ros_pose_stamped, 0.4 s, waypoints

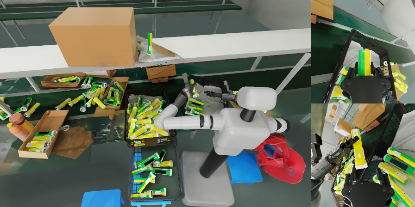R 407 109 269, 52 78 -36, 34 -57 -75, 58. L 513 224 278, 86 -31 -41, -4 -83 55, 32. Camera -573 515 1195, 67 3 -74, 5 -100 1
right_pose: {position: {x: 0.4072, y: 0.1094, z: 0.2691}, orientation: {x: -0.823, y: -0.019, z: -0.327, w: 0.464}}
right_gripper: {position: 0.0579}
left_pose: {position: {x: 0.5131, y: 0.2243, z: 0.2780}, orientation: {x: 0.830, y: 0.127, z: 0.478, w: 0.258}}
left_gripper: {position: 0.0315}

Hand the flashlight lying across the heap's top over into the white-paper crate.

right_pose: {position: {x: 0.4071, y: 0.1094, z: 0.2692}, orientation: {x: -0.823, y: -0.019, z: -0.327, w: 0.464}}
right_gripper: {position: 0.0578}
left_pose: {position: {x: 0.5086, y: 0.1796, z: 0.2795}, orientation: {x: 0.831, y: 0.096, z: 0.475, w: 0.272}}
left_gripper: {position: 0.0000}
